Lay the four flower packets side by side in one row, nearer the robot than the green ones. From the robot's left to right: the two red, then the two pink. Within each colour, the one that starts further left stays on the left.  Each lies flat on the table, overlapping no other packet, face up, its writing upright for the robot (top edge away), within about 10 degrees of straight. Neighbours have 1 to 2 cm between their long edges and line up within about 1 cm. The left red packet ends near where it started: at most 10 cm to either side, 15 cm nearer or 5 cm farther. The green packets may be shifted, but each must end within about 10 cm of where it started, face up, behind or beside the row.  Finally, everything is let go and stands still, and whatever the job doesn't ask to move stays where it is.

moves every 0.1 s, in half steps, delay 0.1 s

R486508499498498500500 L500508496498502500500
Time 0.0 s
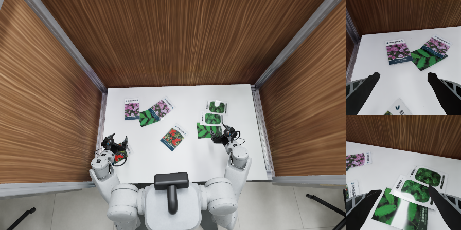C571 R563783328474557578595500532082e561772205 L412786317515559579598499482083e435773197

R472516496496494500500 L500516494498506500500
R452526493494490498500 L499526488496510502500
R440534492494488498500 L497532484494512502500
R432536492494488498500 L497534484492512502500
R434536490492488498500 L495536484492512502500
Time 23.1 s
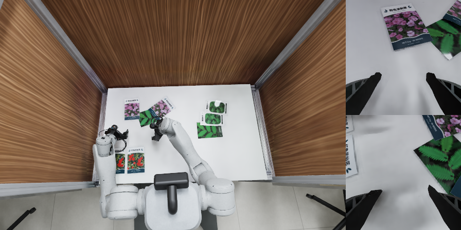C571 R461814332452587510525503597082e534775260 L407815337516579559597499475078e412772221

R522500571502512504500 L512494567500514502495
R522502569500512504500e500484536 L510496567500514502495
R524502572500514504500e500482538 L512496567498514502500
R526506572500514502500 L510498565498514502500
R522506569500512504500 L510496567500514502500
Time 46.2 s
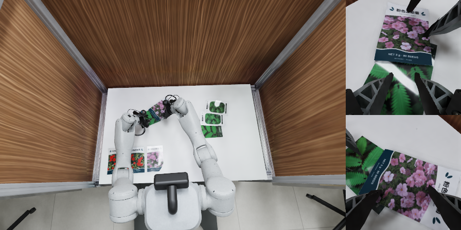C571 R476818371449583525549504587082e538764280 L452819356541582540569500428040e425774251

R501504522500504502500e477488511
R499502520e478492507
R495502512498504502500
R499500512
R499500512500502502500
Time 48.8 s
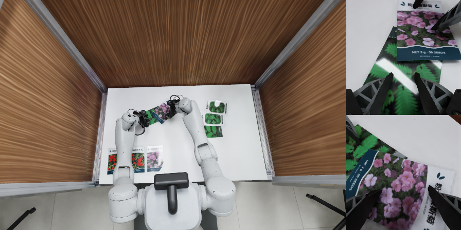C571 R483823370445581520540504592082e541764281 L451824359542582540569501427040e426773253

R534508464500484498500 L496506496
R532508462498484498500 L498506496
R532508462498484498500 L498482496
R532508462500484498500 L496458498
R532510462502484498500 L498466502
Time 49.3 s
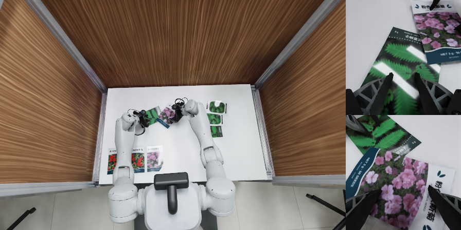C571 R491823363443581513528504596082e549766277 L451822358541582539569500428040e425773253

R530510462502484498500 L498486504
R529510460502484496500
R529510460504484496500e549504479
R529510458502484498500e551500481
R531510460500484496500
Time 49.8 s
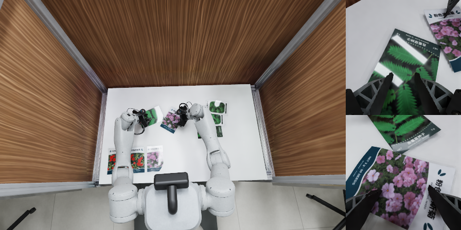C571 R498824354442581508514500599082e558768273 L451819358541582540569500428040e424773253

R525508457500484498500 Le490496501
R525508455498484498500 Le488496501
R523508453498486498500e545492485
R521508455498486498500e549488485
R521508453500486498500
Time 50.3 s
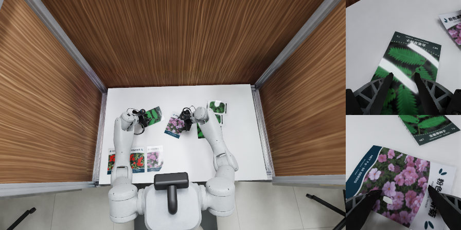C571 R503824344442581501500499600082e568767269 L450819358541582539569500427040e423772253

R517508453500486498500
R515508453498486498500
R515508453498488498500e539484488
R513508453498488498500e545480489
R513510453498488496500
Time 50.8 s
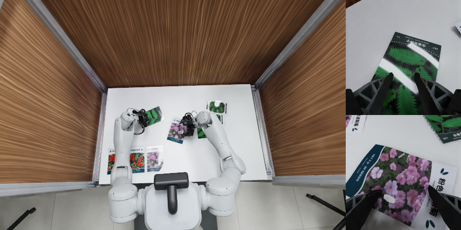C571 R507824334442581495489499599082e576765265 L451819358541582540569500427040e423772253

R509508454498488498500
R507508450498488498500
R507508452498488498500e533482488
R507508452498488498500e535478492
R509508456500490498500
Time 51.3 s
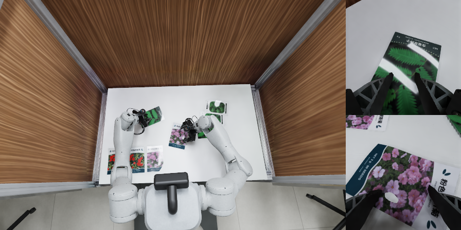C571 R509824324443581489480499598082e583762261 L451819358541582540569500428040e423772253

R505508456498490498500
R505508454498490498500
R505508456498490498500e525482491
R505508456498492498500e526480494
R506508460498492498500
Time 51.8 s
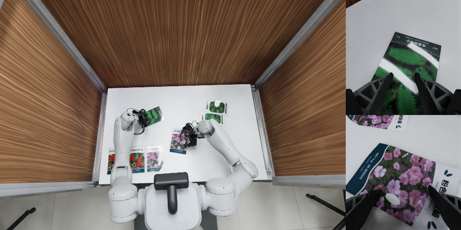C571 R509824314444582485471499596082e589759258 L451819358541582540569500428040e423772253

R504508470498494498500
R502508474498494498500
R504508474
R504508474498496498500e516484499
R503508478e516484503
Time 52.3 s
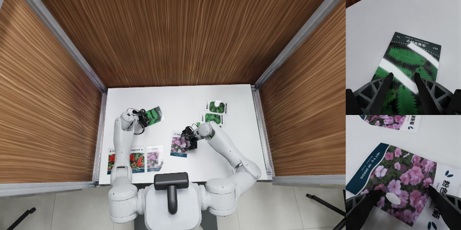C571 R509824308445581482468499595082e591757257 L451819358541582540569500428040e423772253

R505508482498496498500
R505508482
R505508482
R503508482498496498500
R503508484
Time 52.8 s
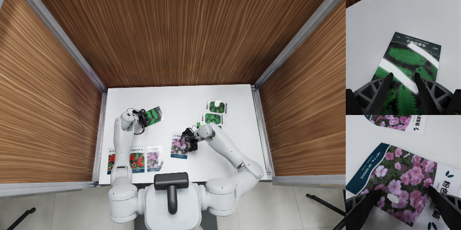C571 R510824306445581481466499594082e593755257 L451819358541582540569500428040e423772253

R503508486
R505508490e506492502
R504508492e506492504
R504506492
R504506492
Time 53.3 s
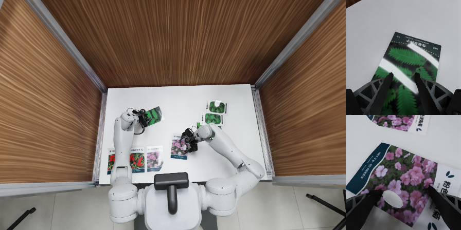C571 R509824305445582481465499594082e594754257 L451819358541582540569500428040e423772253

R504506494
R504506494
R502506494
R503506490
R503506488500498498500
R501506480498494500500
R501506476498494500500
R502508468498494498500
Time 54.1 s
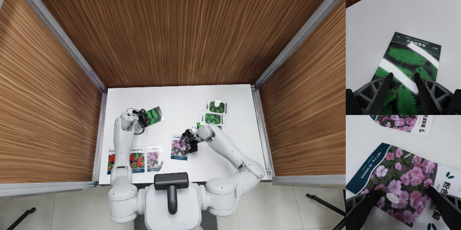C571 R509824303446581479463499593082e595754257 L451819358541582540569500428040e423772253

R500506464498492498500
R500506464498490498500
R500506464498490498500
R500506464500492498500
R500506464500492500500e510488499
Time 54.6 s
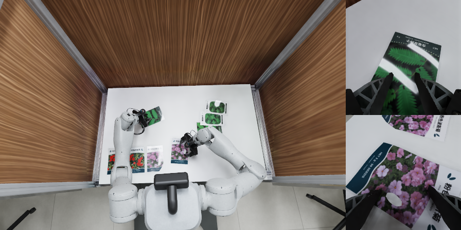C571 R509824297448582476457499590082e596753256 L451819358541582540569500428040e423772253

R500506464498490500500e510488501
R502508466498490498500
R502508470498492498500
R504506472498494498500
R505506476
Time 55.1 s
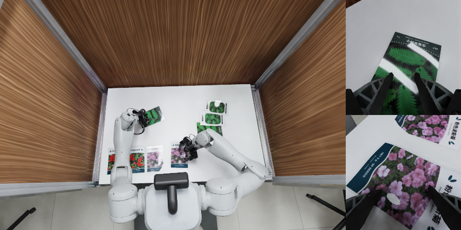C571 R508824290449581473451498587082e598751255 L451819358541582540569500428040e423772253

R505506482498496498500
R503506488
R502506492
R502484494
R502462494
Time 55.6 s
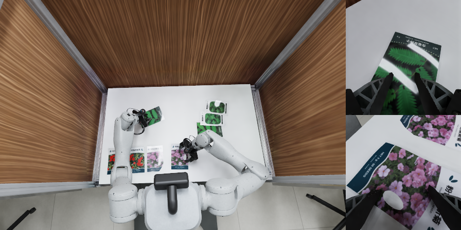C571 R509824287450582471450500586082e598750254 L451819358541582540569500428040e423772253

R500466500
R498486504
hold
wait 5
R504498500502506498500 L493486488500498498500
R508496500502510494500 L486472473502496496500
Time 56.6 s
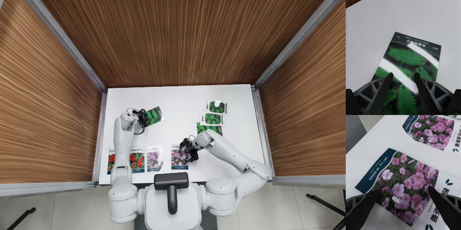C571 R509819287450582472451499587082e600748254 L450818358542582540569500428040e422773251

R514496497502514492500 L476464460504492496510
R514498499504516492500 L473460450504492494510
R514498497504514494500 L477464454504492494505
R516498497502514494500 L475464454504492496508
R518500497502514492500 L477458451504492496508
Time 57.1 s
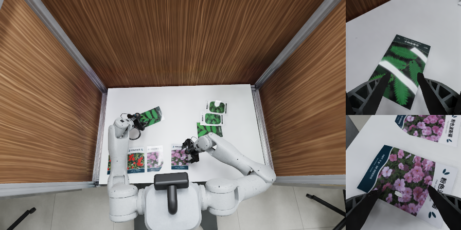C571 R512818287452586482463500593082e603744250 L445806348542578547574500433052e419774240

R516500497502512492500 L475462454504492496500
R516500497502514492500 L475464454504492496508
R520502497502516492500 L473460450504492496507
R518502495500514492500 L477462454504492496500e481494451
R520502497500514492500 L477462454502492496508e483492449
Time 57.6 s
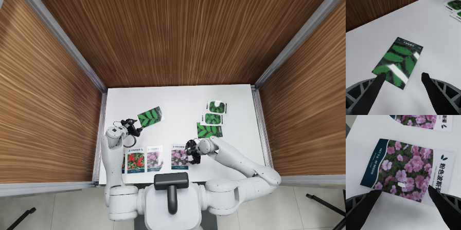C571 R517818287457590489476500597082e606740247 L439795337542573554579500438063e416775228

R520502497502514492500 L471460452504492496508
R520504497500514492500 L475462456504492496500
R516502495500510494500 L478468459504492496508
R514502499500508496500 L482468463504494496508
R512504497500506498500 L484474467502494496500e488488461
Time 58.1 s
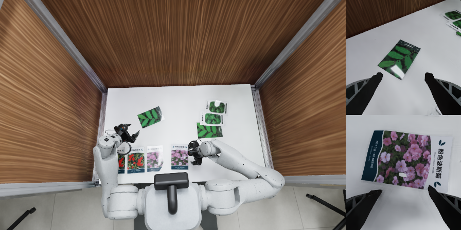C571 R521819287462592495487500599082e608737245 L433784327540570559582501443077e415773217

R510504499500506498500 L488480473502494498500e484486467
R508502498500504496500 L485486477
R506500500500504498500 L489488481500498500500
R504502498 L491490485
R506502498500502498500 L495492488500498498500
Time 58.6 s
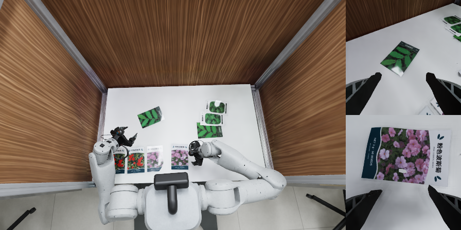C571 R523819287463593496491500600082e609736244 L431780322539568562584500446078e413771211

R504502498 L494494492
R504502500 L496496492500498498500
R504502500500502498500 L496494492e493490484
R504502500 L496494492500498498500e489490481
R504502500 L493498492
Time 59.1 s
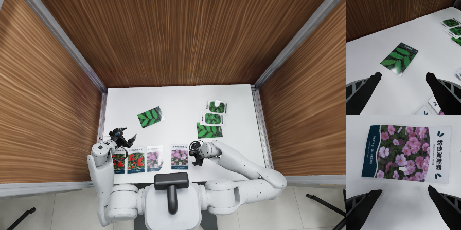C571 R524819287464593497492500600082e609736244 L430777320540567563585500447078e413770209

L494500494
L498500496
hold
hold
hold
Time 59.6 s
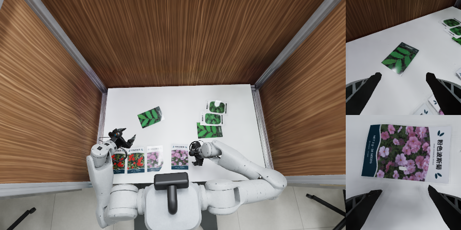C571 R524820287464593497492500600082e609736244 L430777319539567563585500447078e412770208

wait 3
R500512500500502496500
R502524500500500492500
R498524496500498492500
R500518498501500490500
R498512498
R496508498
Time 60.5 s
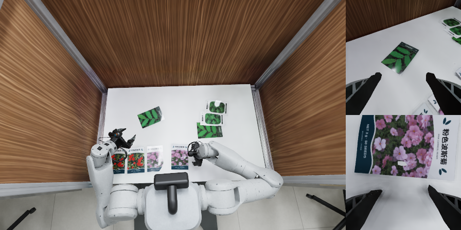C571 R524824287471596498493500600082e607740245 L430777319539567563585500447078e412769208

R496506500
R492502500
R488500499
R484500499
R478500501
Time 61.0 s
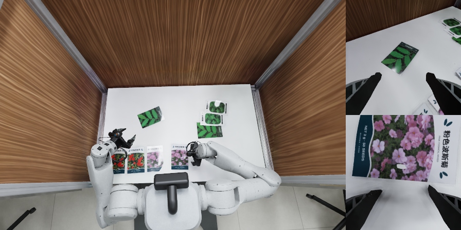C571 R523825287471596498493500600082e606742246 L430777319539567563585500447078e412769208

R476500503
R474500504
R474500506
R474500502
R474500500
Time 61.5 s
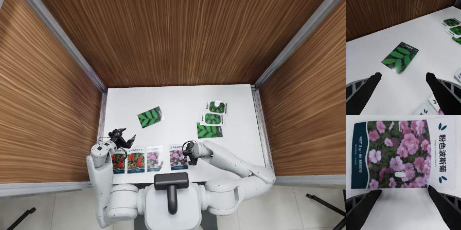C571 R517825288471596498493500600082e602747249 L430777319539567563585500447078e412769208

R474500496500502500500
R474500496e482526499
R476500497e482524499
R478498497
R486498499
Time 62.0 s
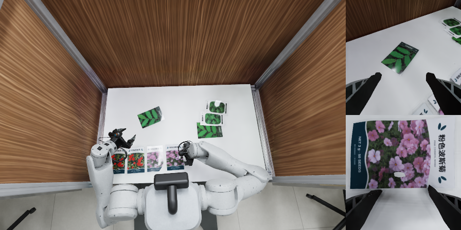C571 R511825288471596498494500600082e598752250 L430777319539567563585500447078e412769208

R488500497
R494500498
hold
R504478500498500508500
R508456500497500516500
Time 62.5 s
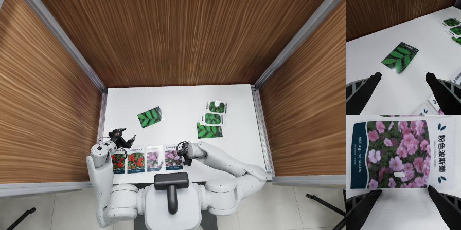C571 R509823287468595497494501600082e598753250 L430777319539567563585500447078e412769208

R508470504501500510500
R502492500e503500486
R496498496
R496498498
hold
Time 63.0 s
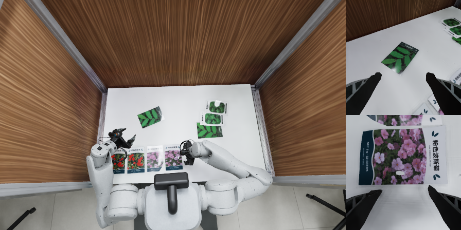C571 R510820288464593497494500600082e600750247 L430777319539567563585500447078e412769208

hold
R492500500500500504500
R486502499500500506500
R478504501499502510500
R472504500499502516500
R468506500499500518500
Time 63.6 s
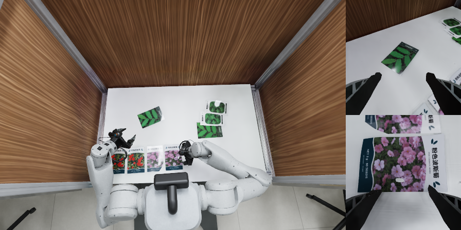C571 R506820288458591497494500600082e599752246 L430777319539567563585500447078e412769208

R466506500499500518500
R466512500499502516500
R470520500499502516500
R478522499497500512500
R488522499498502508500
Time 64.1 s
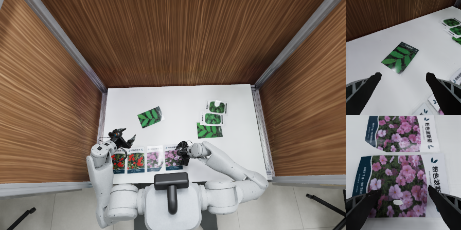C571 R497823288444583497493499600082e597756242 L430777319539567563585500447078e412769208

R494516500
R500512498
R504508500
R506508500
R510508501
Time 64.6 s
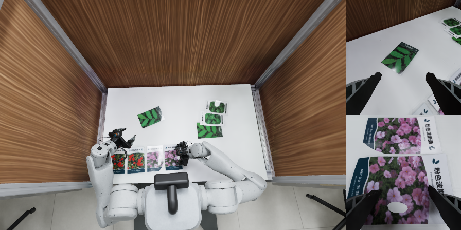C571 R496824288442581497494499600082e596757241 L430777319539567563585500447078e412769208

R512508501
R512508501
R512508501
R512508501
R510508501
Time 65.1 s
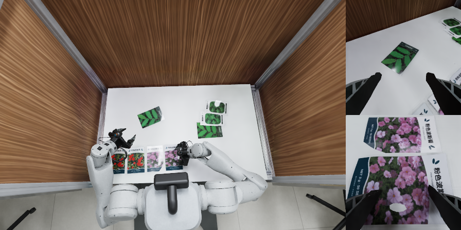C571 R497824288441581497494499600082e597756241 L430777319539567563585500447078e412769208

R508484500
R508460500
R500466502
R500488504e496504498
hold
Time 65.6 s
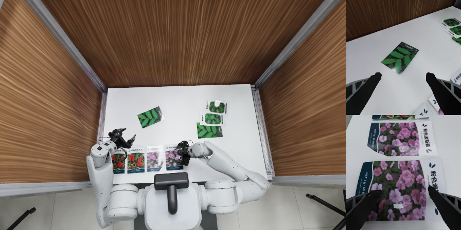C571 R498819288442582497494500600082e598755241 L430777319539567563585500447078e412769208

hold
hold
hold
R512486503500502498500
R526472506500506498500
R543450513500510500500
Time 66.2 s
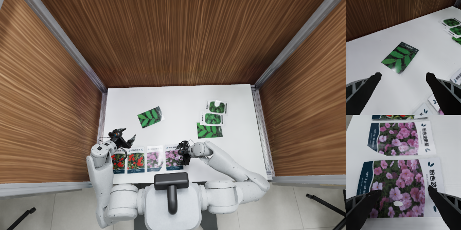C571 R500816289443582498496500600082e600752240 L430777319539567563585500447078e412769208

R555436515500512500500
R561430520502514498500
R561430518502514498500
R561432518502514500500
R561432518502514498500
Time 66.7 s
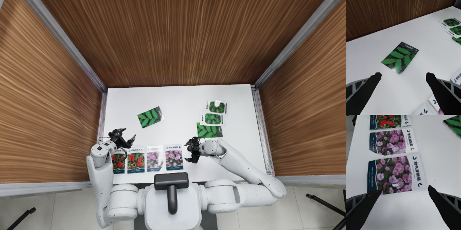C571 R515798293442581505509500600082e609737235 L430777319539567563585500447078e412769208

R549448511502510498500
R536462508502506498500e500494462
R520482501e496512474
R506494504
hold
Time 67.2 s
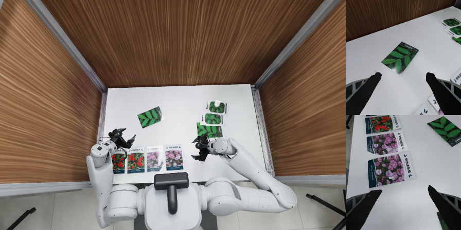C571 R522790295443582509515499599082e612729229 L430777319539567563585500447078e412769208

hold
hold
hold
hold
hold
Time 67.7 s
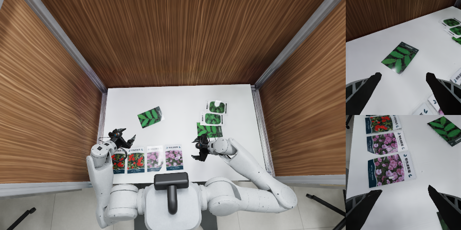C571 R522790295443582509514499599082e612729229 L430777319539567563585500447078e412769208

hold
hold
hold
hold
hold
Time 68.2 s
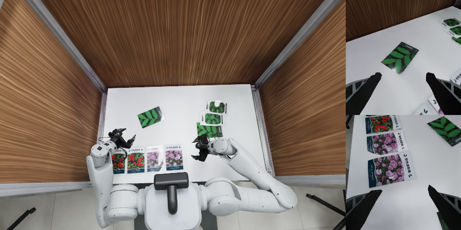C571 R522790295443582509514499599082e612729229 L430777319539567563585500447078e412769208

hold
hold
hold
hold
hold
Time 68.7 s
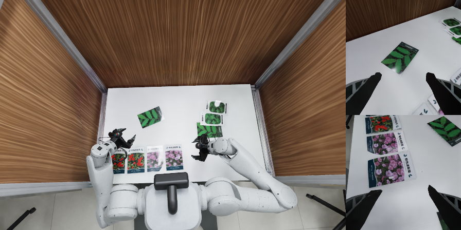C571 R522790295443582509514499599082e612729229 L430777319539567563585500447078e412769208

done
